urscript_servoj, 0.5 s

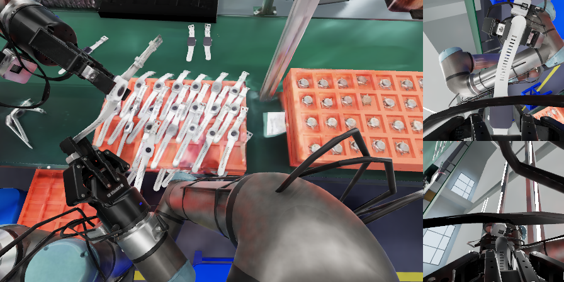R joints 157 -58 119 -270 -117 45, 211 229 371, 72 54 43, -61 19 77, 21. L joints 80 -93 94 -27 -153 87, 282 152 427, -56 -81 -21, 40 -4 -92, 48. Camera 75 -5 710, 39 1 -92, 1 -100 -1
servoj([2.7471, -1.0107, 2.0804, -4.7145, -2.0444, 0.7865]) # right
rq_move(195) # right
servoj([1.4016, -1.6178, 1.6379, -0.4726, -2.6623, 1.5190]) # left
rq_move(115) # left

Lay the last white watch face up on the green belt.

servoj([2.7471, -1.0110, 2.0800, -4.7154, -2.0433, 0.7865]) # right
rq_move(114) # right
servoj([1.4018, -1.6192, 1.6379, -0.4814, -2.6604, 1.5073]) # left
rq_move(255) # left
